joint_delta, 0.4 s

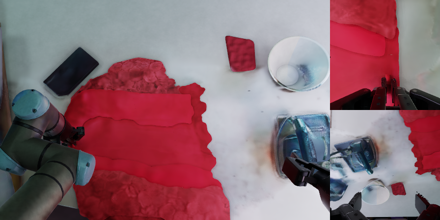R joints 44 -127 112 -96 -72 -40, 371 -299 423, 47 -2 -88, 3 100 -1, 88. L joints 84 -85 137 -135 -94 -26, 355 310 21, -13 -5 -99, -36 93 0, 9. Camera 270 -24 994, 25 5 -97, 19 -98 0

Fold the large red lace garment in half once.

L500500500500500500491
